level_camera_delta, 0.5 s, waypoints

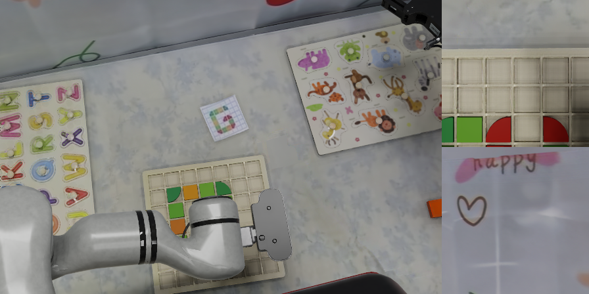R 283 737 475, -46 24 85, 88 2 47, 64. L -8 946 86, 0 100 1, 14 1 -99, 31. Camera 976, 0 96 28, 100 0 0

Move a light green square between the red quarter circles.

L500512501500500500499
